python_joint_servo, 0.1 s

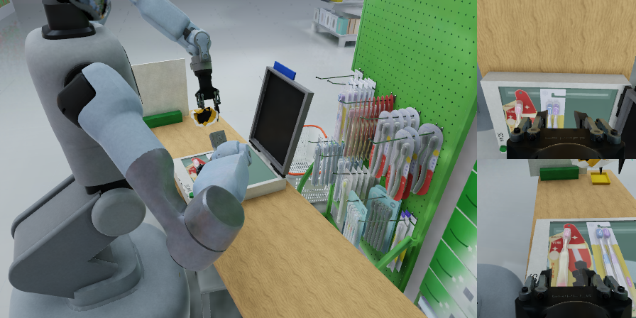R joints -24 30 -38 118 33 -22 -32, 302 6 550, 4 77 -64, 100 -5 0, 47. L joints 106 42 -46 -98 120 2 -47, 424 236 616, -2 -44 -90, 100 -4 0, 42. Camera -36 -909 1229, 38 75 -54, 89 -45 0
right.servo_j([-0.413, 0.518, -0.669, 2.062, 0.581, -0.382, -0.560])
right.gripper.move(0.047)
left.servo_j([1.855, 0.730, -0.809, -1.716, 2.091, 0.038, -0.816])
left.gripper.move(0.042)

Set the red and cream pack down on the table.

right.servo_j([-0.420, 0.531, -0.679, 2.047, 0.571, -0.376, -0.554])
right.gripper.move(0.046)
left.gripper.move(0.041)
